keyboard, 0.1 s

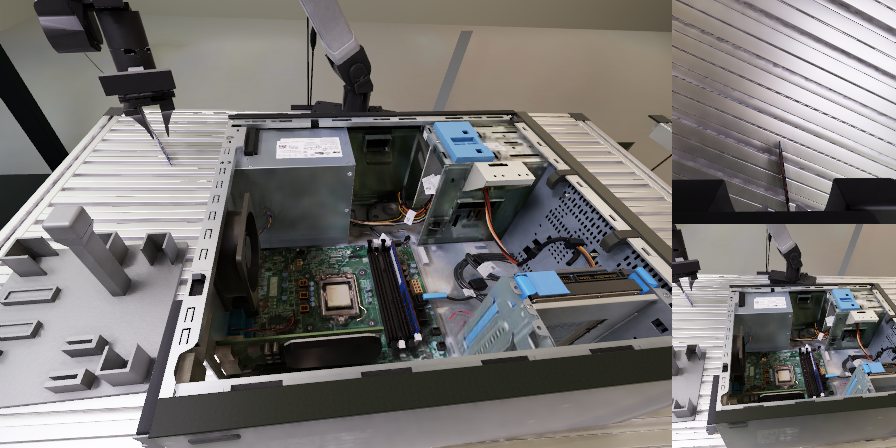R -327 334 548, 6 98 -21, -88 -4 -46, 23. Camera 382, 3 73 69, 100 -5 0

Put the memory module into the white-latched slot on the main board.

> a1 f1 k2 l3 x1
